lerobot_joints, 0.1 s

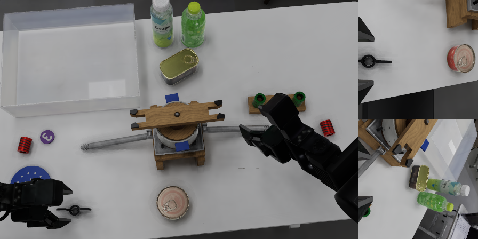R joints -26 -50 36 -114 -46 51 1, 510 -155 181, 60 45 -66, 67 -74 11, 51. L joints -15 63 -40 -101 6 13 -58, 358 266 72, 0 -51 -86, -100 0 0, 55. Camera 217 14 1034, 33 -1 -94, -3 -100 0
{"right_j1.pos": -25.8, "right_j2.pos": -49.5, "right_j3.pos": 35.6, "right_j4.pos": -114.0, "right_j5.pos": -46.0, "right_j6.pos": 50.7, "right_j7.pos": 1.4, "right_grip.pos": 48, "left_j1.pos": -14.5, "left_j2.pos": 62.9, "left_j3.pos": -39.8, "left_j4.pos": -101.0, "left_j5.pos": 6.0, "left_j6.pos": 13.2, "left_j7.pos": -58.0, "left_grip.pos": 52}

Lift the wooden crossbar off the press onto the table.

{"right_j1.pos": -43.0, "right_j2.pos": -48.5, "right_j3.pos": 47.7, "right_j4.pos": -112.0, "right_j5.pos": -37.9, "right_j6.pos": 56.6, "right_j7.pos": 22.4, "right_grip.pos": 48, "left_j1.pos": -14.5, "left_j2.pos": 62.9, "left_j3.pos": -39.8, "left_j4.pos": -101.0, "left_j5.pos": 6.0, "left_j6.pos": 13.2, "left_j7.pos": -58.0, "left_grip.pos": 53}
